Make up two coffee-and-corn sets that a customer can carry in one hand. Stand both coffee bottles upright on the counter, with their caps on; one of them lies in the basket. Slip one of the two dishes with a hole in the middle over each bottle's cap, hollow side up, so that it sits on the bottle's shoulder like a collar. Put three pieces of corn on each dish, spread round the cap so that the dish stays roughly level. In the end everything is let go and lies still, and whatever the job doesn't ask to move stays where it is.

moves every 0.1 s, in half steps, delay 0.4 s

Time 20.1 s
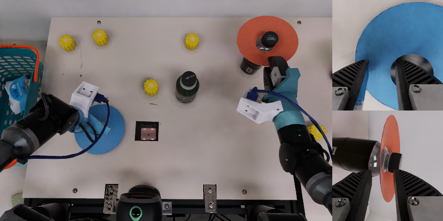C574 R565633317503530595492405530027 L438673288492599515593512466033

R416476441508488569505 L508474499503502497490
R404480443508486584500 L511466503505502496472
R400484444503482592500 L521456508518508492477
R402482446501480592500 L536442514531512486479
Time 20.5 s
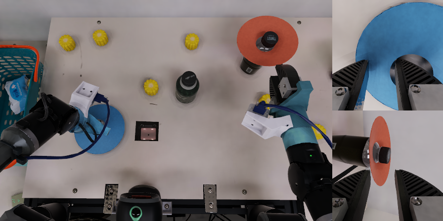C574 R561625307500527596499404527035 L438672288492598516593513466030

R405474449494478592500 L551424521549518478480
R404472449492476591500 L559418527558520473481
R405472449483474590500 L565410531565520466490
R406472451478474587500 L569404532563520462490
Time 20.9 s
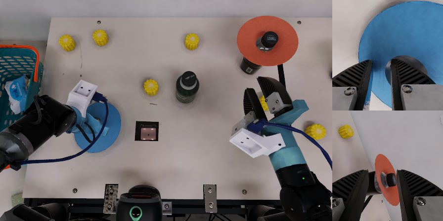C574 R545623298480521596540413528035 L439666288496597523593512464021

R408472450471472585500 L576396534565522460490
R408472450466472583500 L580390533562522459490
R407472448456472579500 L587380535561522455490
R403468448451472577500 L589374534560524451490
